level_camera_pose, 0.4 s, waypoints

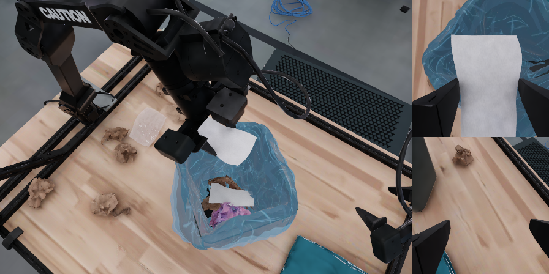R 323 516 94, -32 74 60, 88 0 47, 79. L 19 417 186, 40 88 -27, -57 1 -82, 53. Camera 710, -1 91 41, 100 1 0
R581629273468574560588500547079 L505604296540588473443501418053

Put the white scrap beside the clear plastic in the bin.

R581629273468574559588500547079 L509613284539588475444501417051
